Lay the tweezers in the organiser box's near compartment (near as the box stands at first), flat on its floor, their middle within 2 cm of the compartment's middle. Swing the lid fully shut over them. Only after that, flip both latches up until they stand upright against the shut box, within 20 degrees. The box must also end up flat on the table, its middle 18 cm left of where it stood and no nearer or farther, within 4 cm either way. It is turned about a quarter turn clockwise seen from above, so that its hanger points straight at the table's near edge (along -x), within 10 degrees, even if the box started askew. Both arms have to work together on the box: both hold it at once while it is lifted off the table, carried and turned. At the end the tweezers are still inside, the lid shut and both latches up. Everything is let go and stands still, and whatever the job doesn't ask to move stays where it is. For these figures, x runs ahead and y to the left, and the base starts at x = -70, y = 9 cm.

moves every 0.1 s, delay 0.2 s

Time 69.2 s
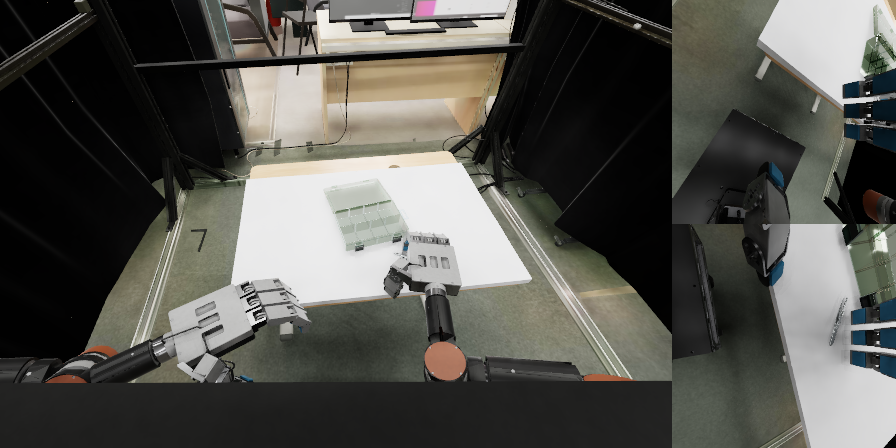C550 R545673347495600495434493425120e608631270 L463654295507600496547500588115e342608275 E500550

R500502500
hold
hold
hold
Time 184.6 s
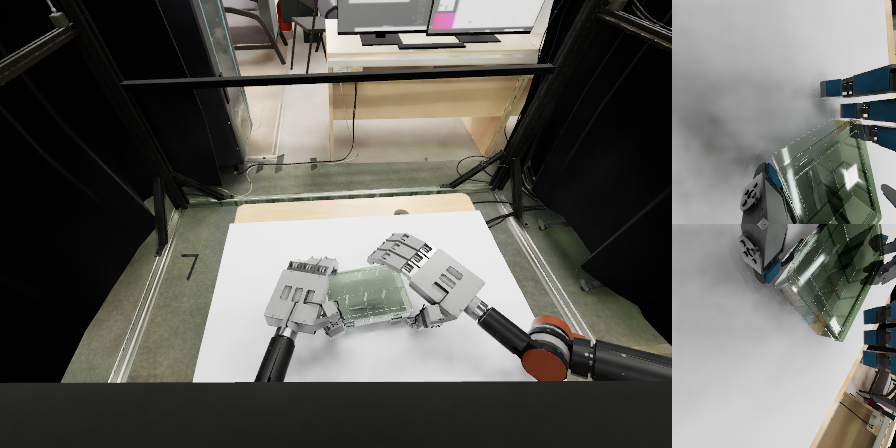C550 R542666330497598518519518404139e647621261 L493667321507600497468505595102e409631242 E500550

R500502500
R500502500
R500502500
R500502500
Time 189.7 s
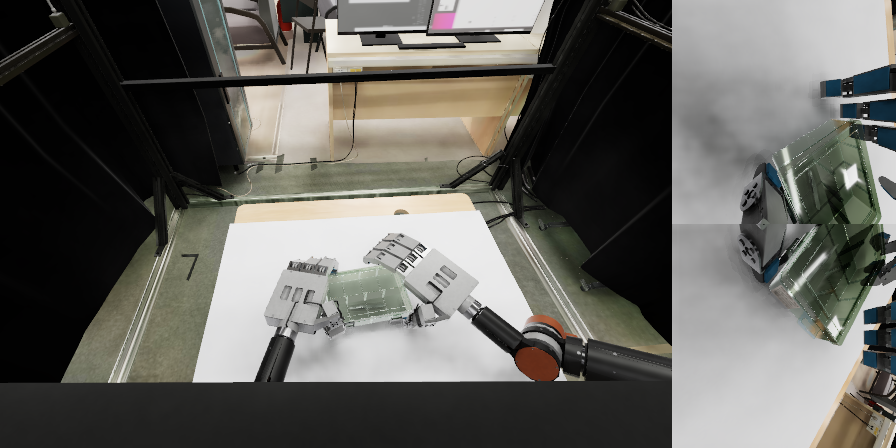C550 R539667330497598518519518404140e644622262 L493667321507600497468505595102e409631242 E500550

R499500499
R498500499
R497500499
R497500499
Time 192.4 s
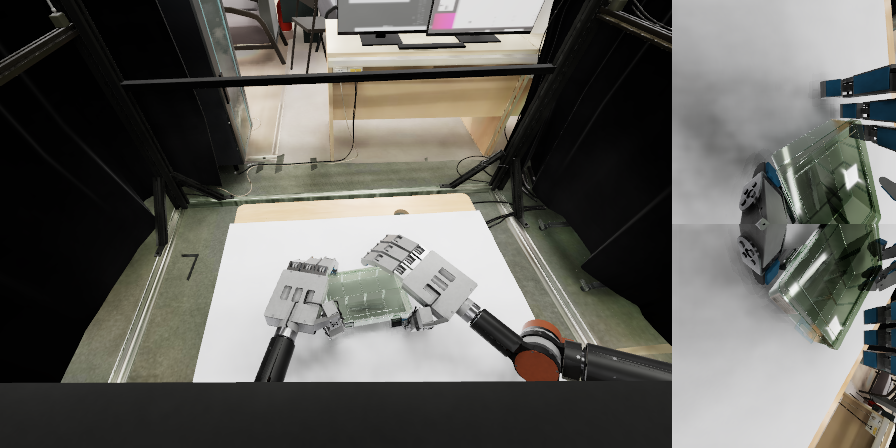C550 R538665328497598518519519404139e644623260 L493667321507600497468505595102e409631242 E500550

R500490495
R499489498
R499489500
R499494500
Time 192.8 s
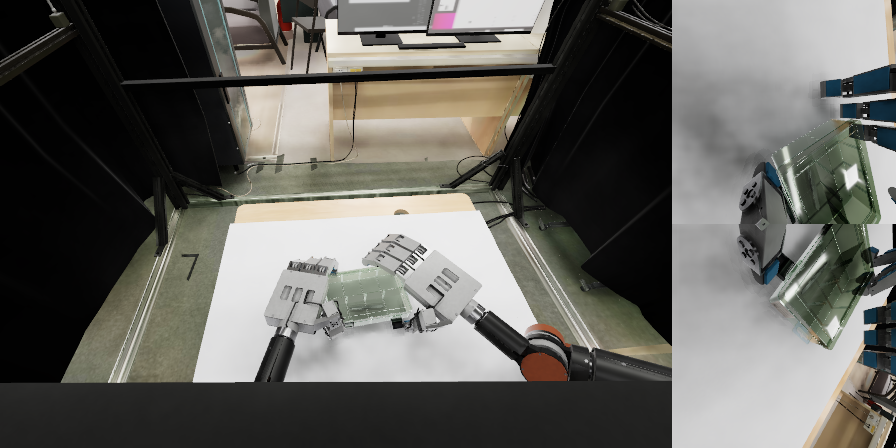C550 R538661326497598518519519404140e645623258 L493667321507600497468505595102e409631242 E500550

hold
hold
hold
R500498499
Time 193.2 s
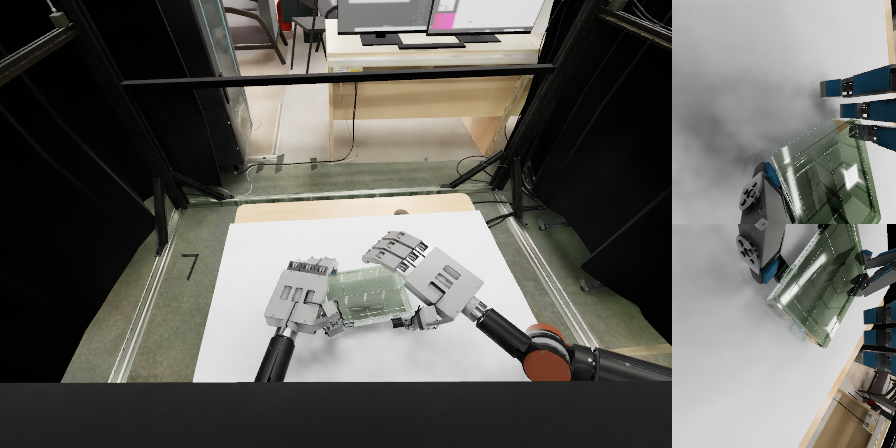C550 R538660326497598518519519404140e645623258 L493667321507600497468505595102e409631242 E500550

R501496499
R500495500
R500495501
R500496502
R500497502
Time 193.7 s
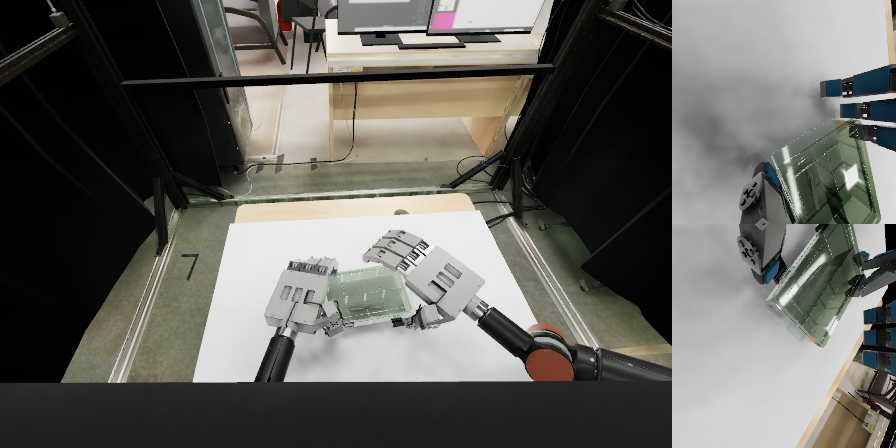C550 R538657326497598518519518404140e645623257 L493667321507600497468505595102e409631242 E500550

R500498501
hold
hold
hold
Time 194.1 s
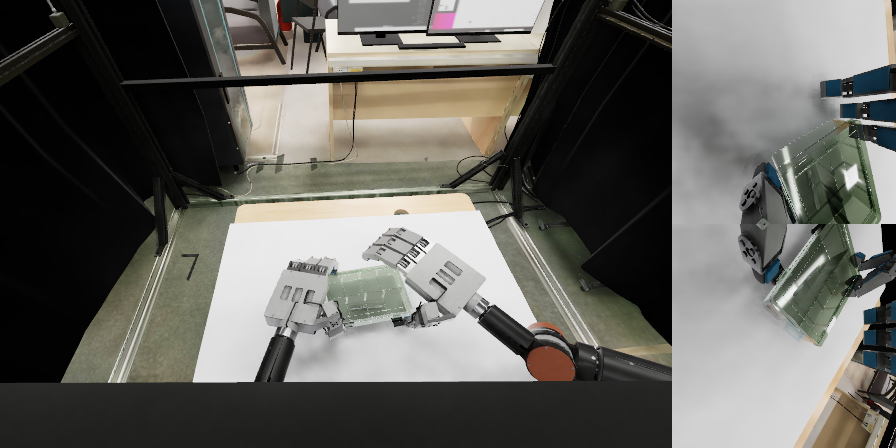C550 R538657327497598518519518404140e646623257 L493667321507600497468505595102e409631242 E500550

R503502496
R505503491
R502507491
R499511493
R499511495
R496510497
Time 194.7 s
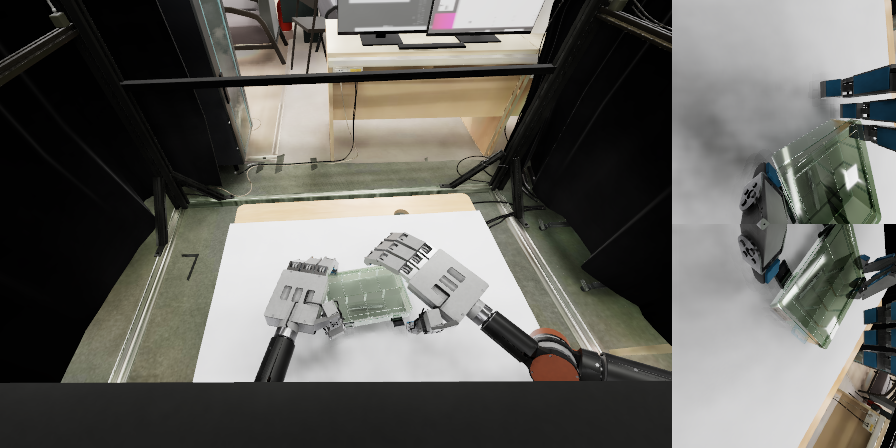C550 R539659323497598518519518404140e646624256 L493667321507600497468505595102e409631242 E500550

R493510498
R492510498
R495506499
R494503500
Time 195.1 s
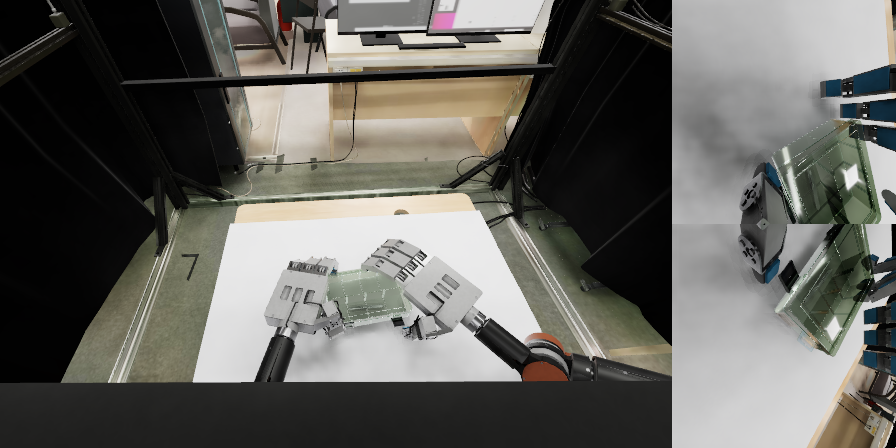C550 R536664322497598518519518404140e644624256 L493667321507600497468505595102e409631242 E500550

R491503501
R492503501
R496500502
R499498503
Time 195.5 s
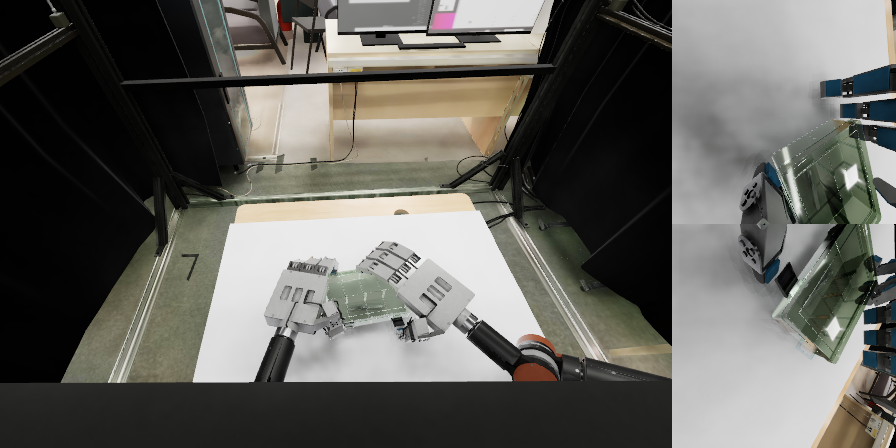C550 R534665322497598518519518404140e642625257 L493667321507600497468505595102e409631242 E500550

R500495503
R499493502
R499493503
R499493503
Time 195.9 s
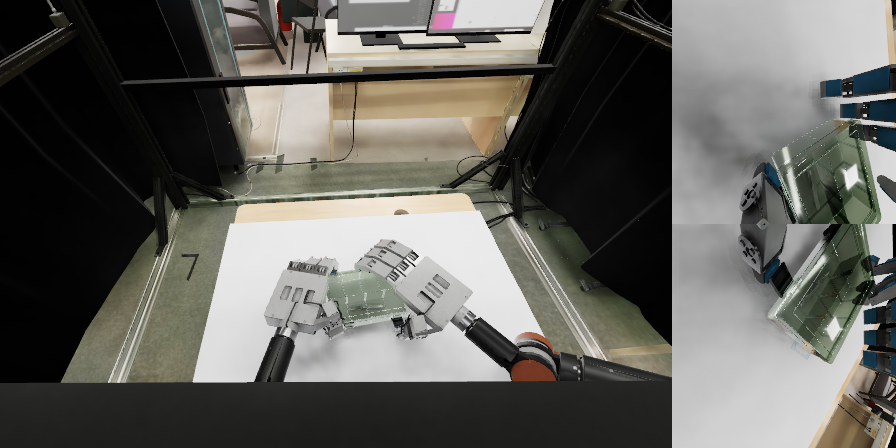C550 R533663323497598518519518404140e641625257 L493667321507600497468505595102e409631242 E500550

R499493504
R499494505
R499496506
R499496506
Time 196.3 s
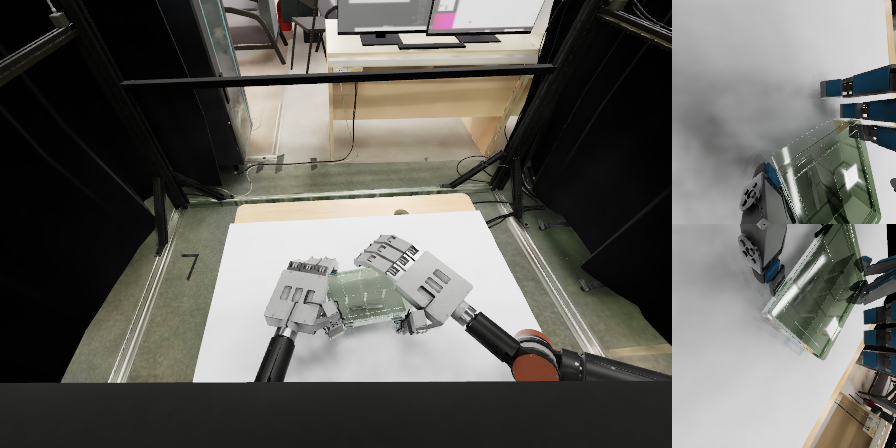C550 R533660325497598518519518404140e641625258 L493667321507600497468505595102e409631242 E500550

R499498504
R500499503
R500499502
R500499502
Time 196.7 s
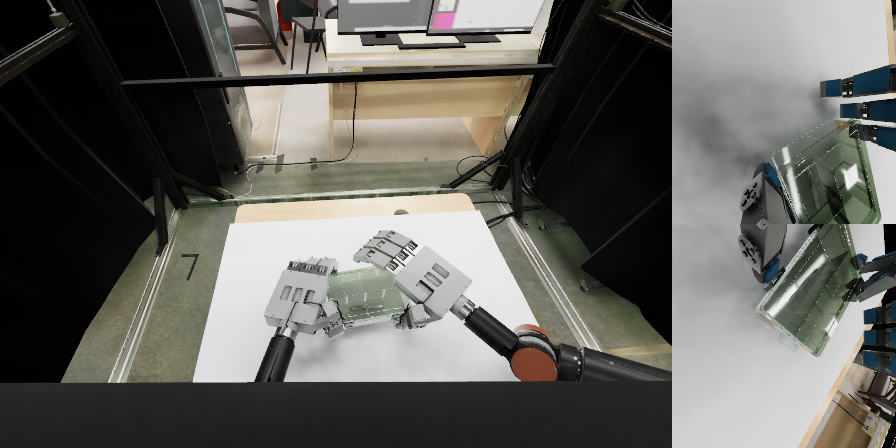C550 R532659327497598518519518404140e640625259 L493667321507600497468505595102e409631242 E500550

R500499502
R500500502
hold
hold
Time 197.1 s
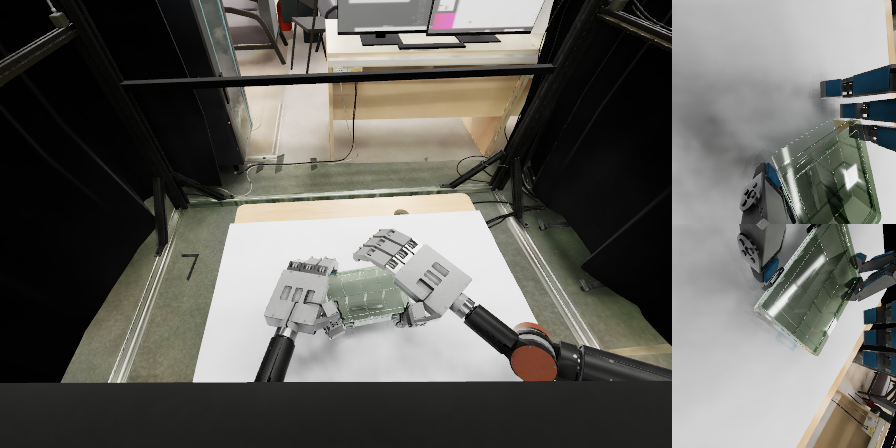C550 R532659328497598518519518403141e641625260 L493667321507600497468505594102e409631242 E500550

hold
R508494498499499501500
R516488495499497502500
R516492502499496501500
R512499510499495500500
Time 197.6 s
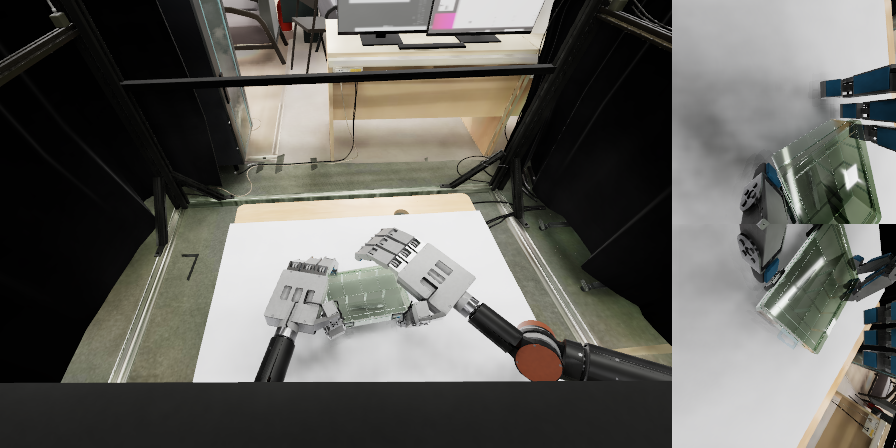C550 R535656326494598517521517404140e644622261 L493667321507600497468505595102e409631242 E500550

R510500512500494500500
R511500513500494500500
R511500513500494500500
R510500512500495500500
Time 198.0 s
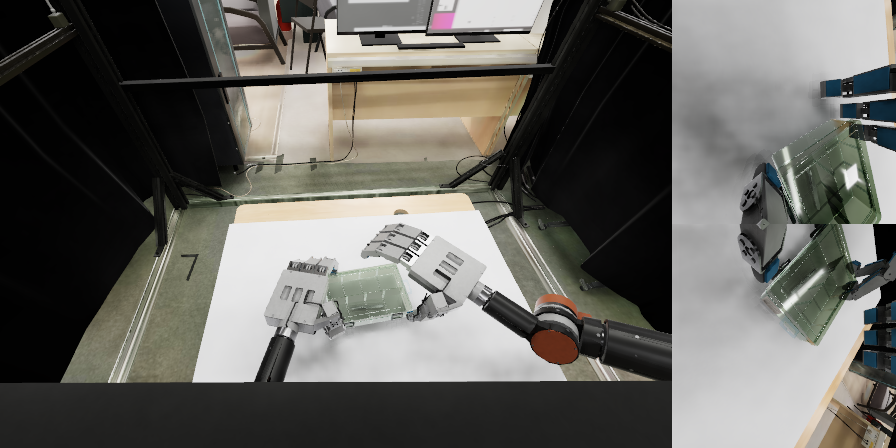C550 R540656330491599513529515405141e651614270 L493667321507600497468505595102e409631242 E500550

R510501513499494500493
R509501513499493500493
R510501515500493499500
R510502514500493500500
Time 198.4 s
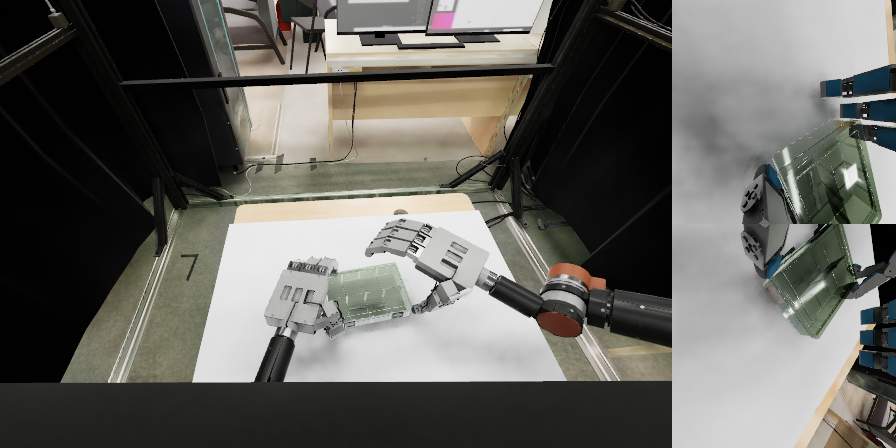C550 R543656335488599510538513408133e653604280 L493667321507600497468505594103e409631242 E500550

R509502513500494500500
R503503512498492500500
R498505513498489501500
R497506513499488501500e475497518
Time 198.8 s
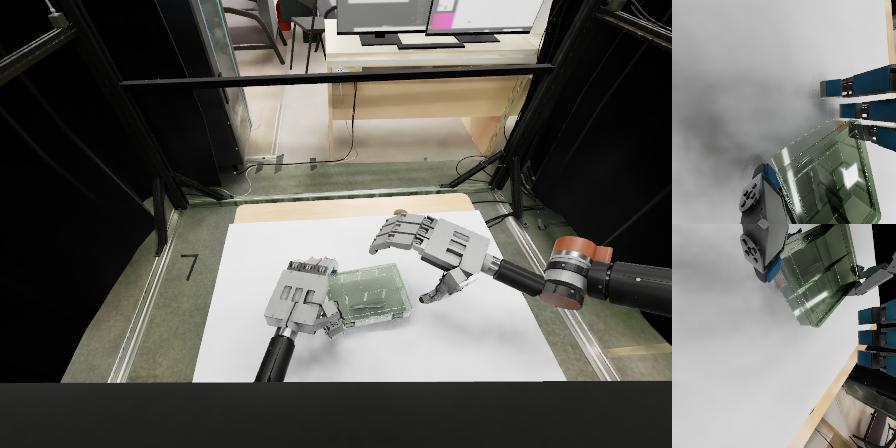C550 R546657340487599505548511413133e651597288 L493667321507600497468505595102e409631242 E500550

R498505508499493500500e485504507
R496504506499495501494
R495506506499493501494
R494507507499493500500
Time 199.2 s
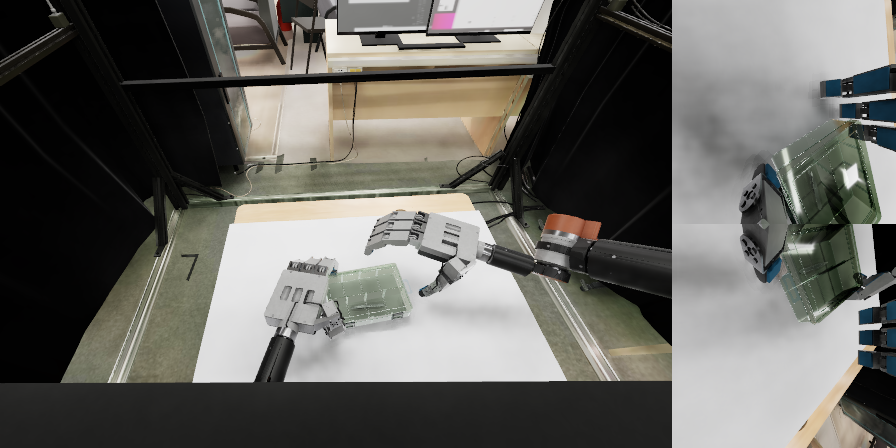C550 R545659344484599501558510419131e642595294 L493667321507600497468505595102e409631242 E500550

R494506506499494501500
R495506505499494501500
R497504503499496500500
R498505502
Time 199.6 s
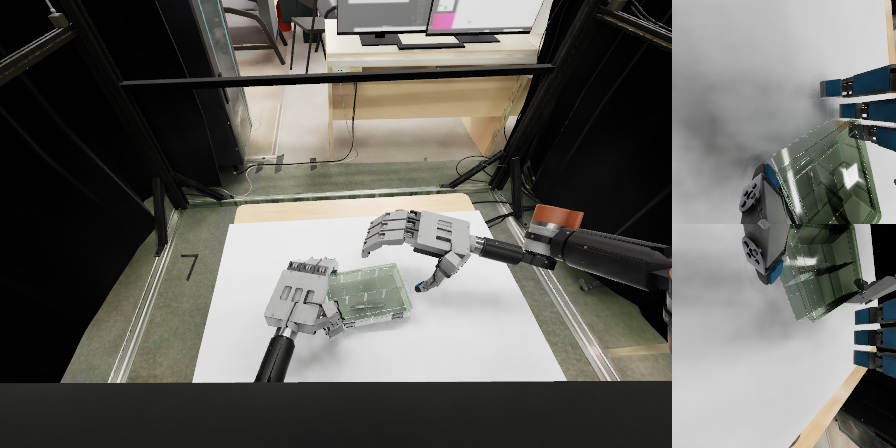C550 R542662346483598497566509426126e632596297 L493667321507600497468505595102e409631242 E500550

R499506500
R499506500
R499505500
R499505500500499500500
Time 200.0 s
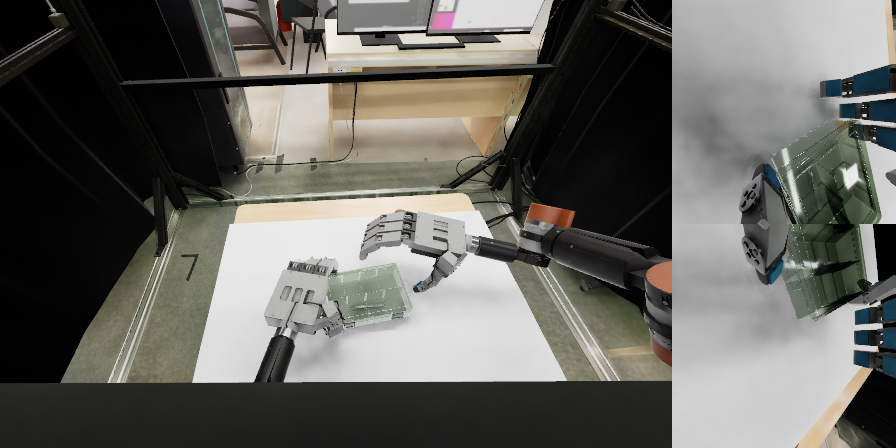C550 R542664347483599497567509426126e627598298 L493667321507600497468505595102e409631242 E500550

R500505500e488508497
R499505500
R499503500
R499503500
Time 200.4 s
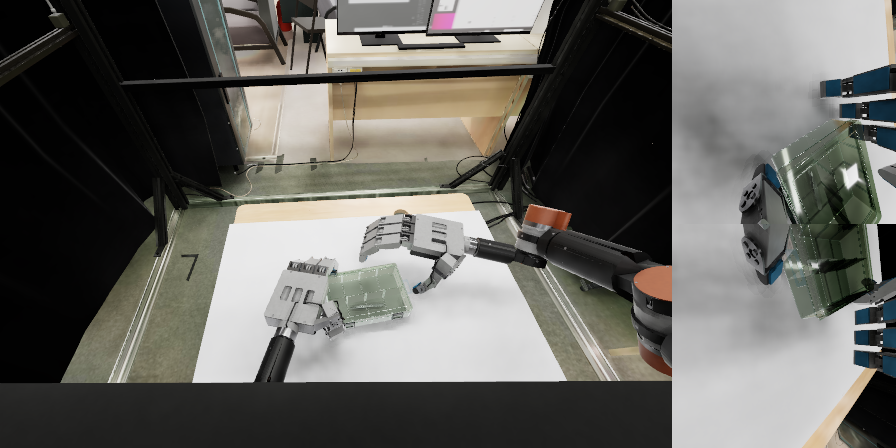C550 R542666347483599497568509427126e623601297 L493667321507600497468505595102e409631242 E500550

R499503500499499500500e487505499
R500503500e488504499
R499502500
R498501499
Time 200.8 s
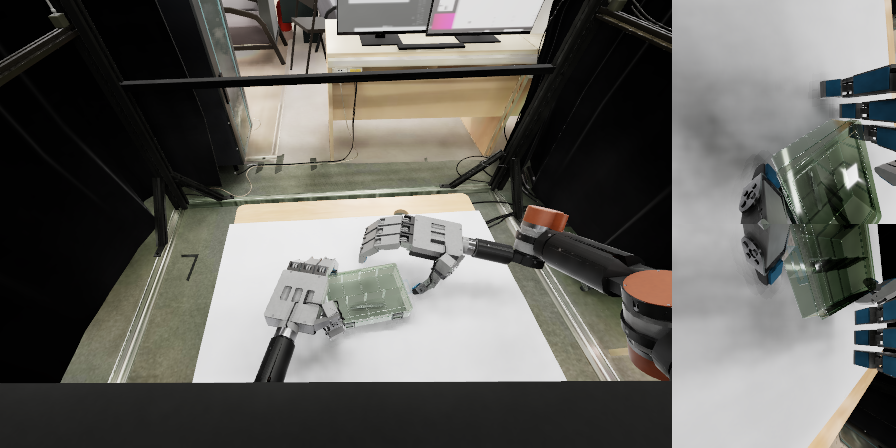C550 R541667347483598496568509427126e621602296 L493667321507600497468505595102e409631242 E500550

R498500499
R498500499
R498501499
R498501499
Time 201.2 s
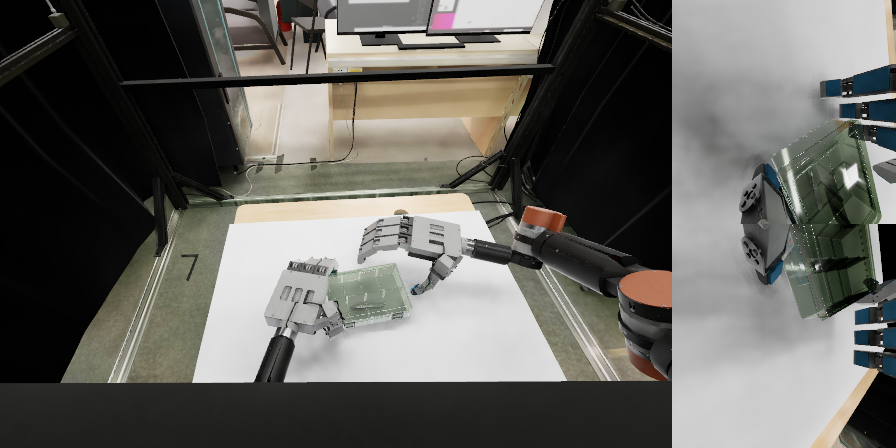C550 R541667346483598496568509427126e620602296 L493667321507600497468505595102e409631242 E500550

R498500498
R498500498
hold
R499501499
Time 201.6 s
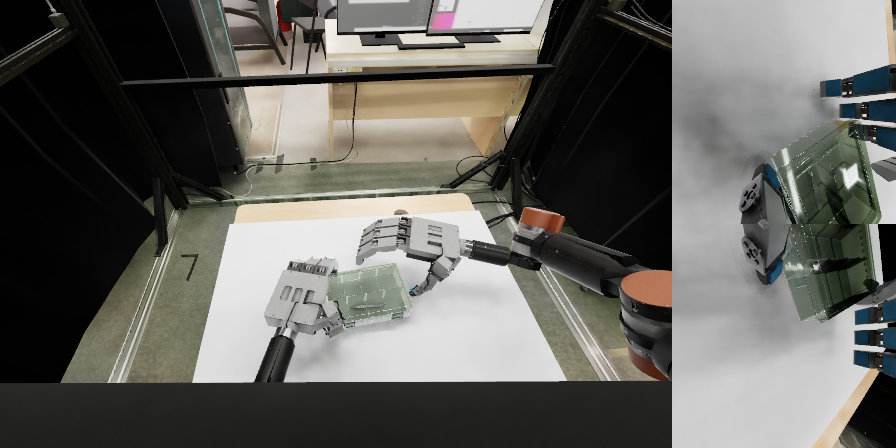C550 R540667346483598496568509427126e620602296 L493667321507600497468505595102e409631242 E500550

hold
hold
hold
hold
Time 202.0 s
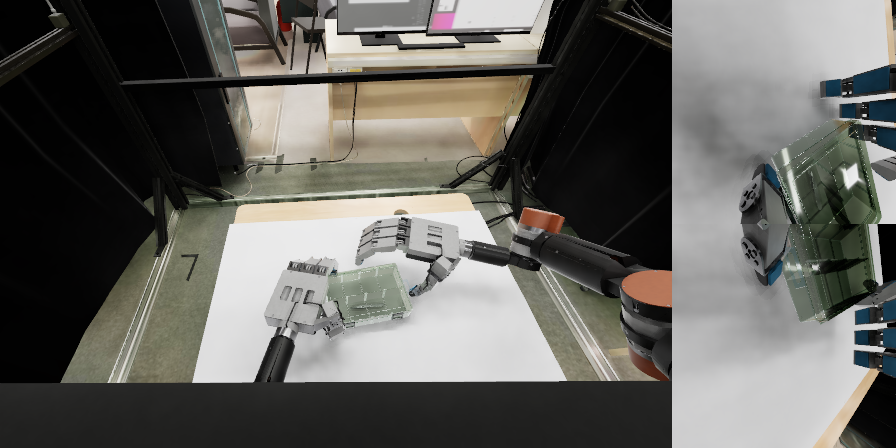C550 R539667345483598496568509427126e621602296 L493667321507600497468505595102e409631242 E500550

hold
R499500500501500500460
R499500500501500500460
R500500500500500500481
R500500500500500500475
hold
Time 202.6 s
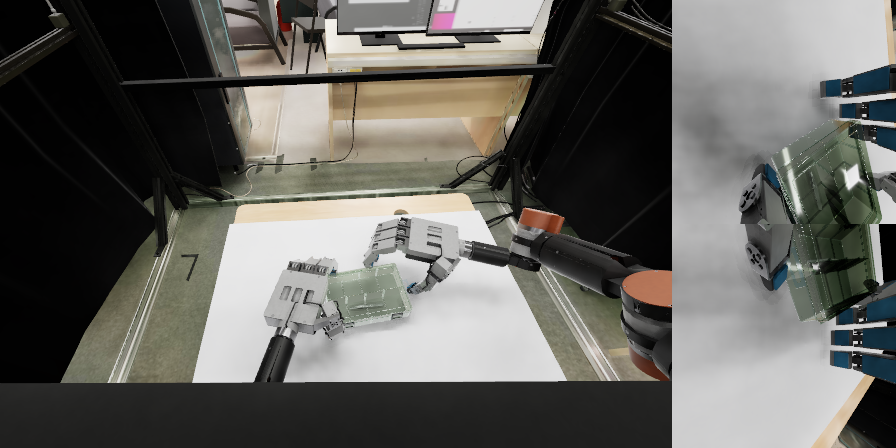C550 R539667345483599497568509427070e621602296 L493667321507600497467505594102e409631242 E500550

hold
hold
hold
hold
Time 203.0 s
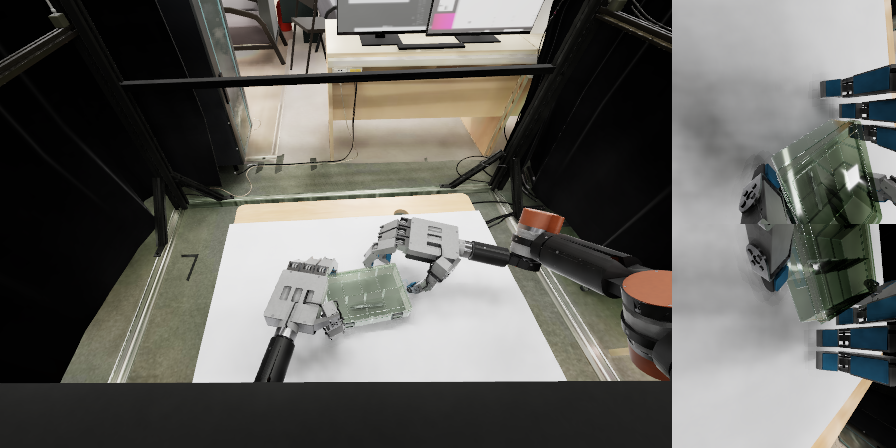C550 R539667345483599497568509427063e621602296 L493667321507600497467505594102e409631242 E500550

hold
R500497500 L501498500
R500495500 L501495500
R500490500 L501490500
R500486500 L501486500
R500481500 L501482499
